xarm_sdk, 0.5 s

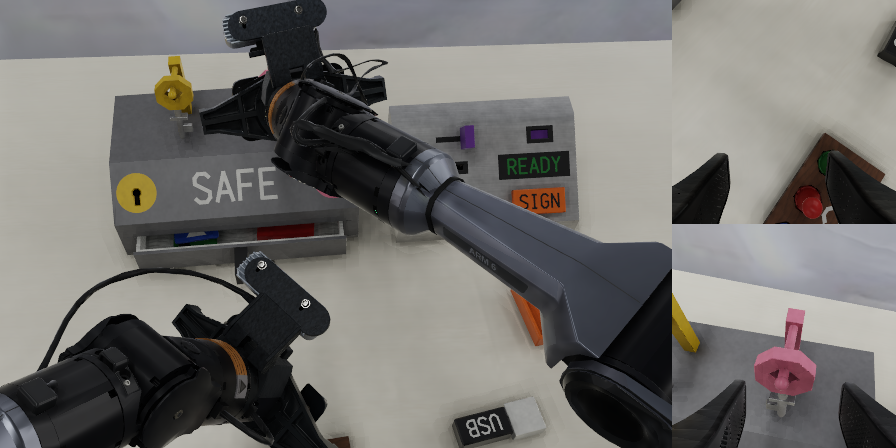R 490 70 189, 77 16 -62, 20 -98 0, 49. L 225 69 118, 33 -35 -88, -74 -68 -1, 53. Camera -16 37 729, 55 -2 -84, -4 -100 0
right.set_servo_cartesian([490.5, 69.8, 188.6, 179.7, -51.8, 11.9])
right.set_gripper_position(420)
left.set_servo_cartesian([224.8, 69.2, 117.8, -179.5, -28.5, -47.7])
left.set_gripper_position(452)

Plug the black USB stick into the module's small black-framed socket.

right.set_servo_cartesian([479.2, 8.1, 215.3, 185.3, -53.5, 7.6])
right.set_gripper_position(423)
left.set_servo_cartesian([224.3, -6.6, 101.1, -178.5, -23.3, -58.4])
left.set_gripper_position(459)
